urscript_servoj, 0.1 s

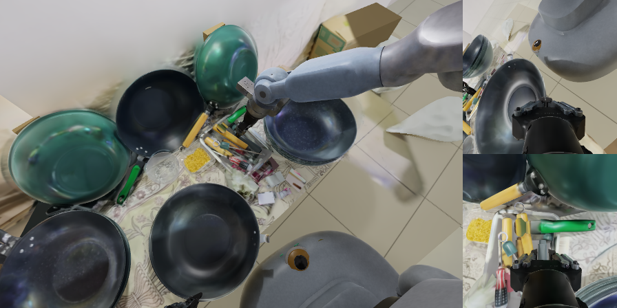R joints 7 80 -89 37 118 -37 6, 609 -78 21, 17 19 -97, 30 -94 -13, 28. L joints 87 -25 -12 -89 41 -44 14, 221 290 73, 13 -65 -75, -70 48 -54, 3. Camera 271 168 746, 35 -22 -91, -51 -86 1
servoj([0.1264, 1.3973, -1.5580, 0.6543, 2.0611, -0.6371, 0.1077]) # right
rq_move(187) # right
servoj([1.5154, -0.4368, -0.2155, -1.5619, 0.7236, -0.7668, 0.2423]) # left
rq_move(247) # left

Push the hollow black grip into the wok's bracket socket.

servoj([0.1247, 1.3978, -1.5583, 0.6538, 2.0612, -0.6337, 0.1097]) # right
rq_move(184) # right
servoj([1.5187, -0.4358, -0.2143, -1.5643, 0.7240, -0.7633, 0.2443]) # left
rq_move(255) # left
